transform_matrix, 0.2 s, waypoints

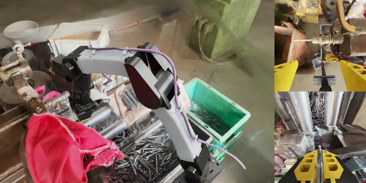R 386 -131 77, -2 23 -97, -100 2 3, 8. L 280 353 296, 46 -1 -89, 0 -100 1, 93. Camera -102 4 706, 53 -43 -73, -63 -78 -1
right matrix: -0.023 -0.999 -0.023 0.386 -0.972 0.017 0.234 -0.131 -0.233 0.028 -0.972 0.077; gripper: 0.008
left matrix: 0.887 -0.004 0.461 0.280 0.003 -1.000 -0.014 0.353 0.461 0.014 -0.887 0.296; gripper: 0.093

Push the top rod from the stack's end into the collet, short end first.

right matrix: -0.021 -1.000 -0.014 0.393 -0.964 0.017 0.264 -0.118 -0.264 0.019 -0.964 0.074; gripper: 0.000
left matrix: 0.887 -0.004 0.462 0.280 0.003 -1.000 -0.014 0.353 0.462 0.014 -0.887 0.296
